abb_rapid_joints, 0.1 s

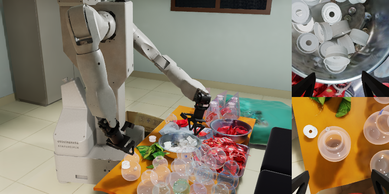R joints 30 -109 47 106 -48 23 10, 218 -524 193, 26 44 -86, 86 -51 0, 88. L joints 46 7 -73 -59 -33 -18 79, 534 -113 118, -22 -9 -97, -41 91 1, 66. Torso joints -584. Base. Camera 527 -1786 935, -15 93 -34, 99 16 0
T_ROB_R: MoveAbsJ [29.7,-109.3,46.9,106.1,-48.4,22.9,9.5], vmax, fine, tool0;
T_ROB_R: g_MoveTo 88.3;
T_ROB_L: MoveAbsJ [46.0,7.4,-73.1,-58.6,-32.9,-18.1,79.1], vmax, fine, tool0;
T_ROB_L: g_MoveTo 65.7;
Set_torso [-583.9];
Set_base [0.0,0.0,0.0];

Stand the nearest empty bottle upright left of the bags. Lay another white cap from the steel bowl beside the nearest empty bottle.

T_ROB_R: MoveAbsJ [29.8,-109.0,46.6,106.6,-47.6,21.1,8.7], vmax, fine, tool0;
T_ROB_R: g_MoveTo 88.8;
T_ROB_L: g_MoveTo 68.3;
